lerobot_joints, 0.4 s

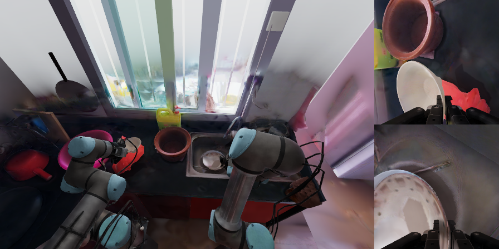R joints 74 -64 135 -169 -80 -141, 481 -256 70, 17 12 -98, -80 -56 -21, 15. L joints 76 -134 136 -124 -88 -93, 345 360 420, 51 -9 -86, -84 15 -52, 7. Camera -99 0 1113, 70 3 -72, 5 -100 1
{"right_j1.pos": 73.5, "right_j2.pos": -63.5, "right_j3.pos": 134.8, "right_j4.pos": -168.8, "right_j5.pos": -80.4, "right_j6.pos": -140.7, "right_grip.pos": 18, "left_j1.pos": 76.1, "left_j2.pos": -134.0, "left_j3.pos": 136.5, "left_j4.pos": -123.5, "left_j5.pos": -88.2, "left_j6.pos": -93.3, "left_grip.pos": 8}

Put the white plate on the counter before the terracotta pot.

{"right_j1.pos": 70.5, "right_j2.pos": -65.0, "right_j3.pos": 138.2, "right_j4.pos": -174.1, "right_j5.pos": -75.2, "right_j6.pos": -142.9, "right_grip.pos": 0, "left_j1.pos": 76.1, "left_j2.pos": -134.0, "left_j3.pos": 136.5, "left_j4.pos": -123.5, "left_j5.pos": -88.2, "left_j6.pos": -93.3, "left_grip.pos": 0}
